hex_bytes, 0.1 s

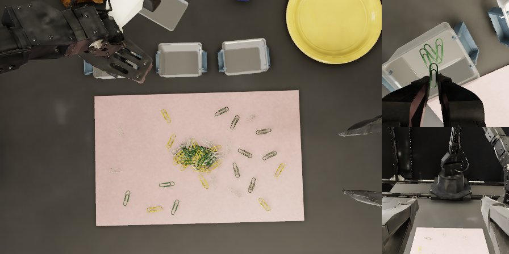R 179 539 -5, -100 -8 -2, -2 -2 100, 62. L -150 814 167, -2 100 -2, 88 1 -48, 6. Camera 862, -2 100 7, 100 2 0

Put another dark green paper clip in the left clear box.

8008008008008008000308047FE81A808811815F3A
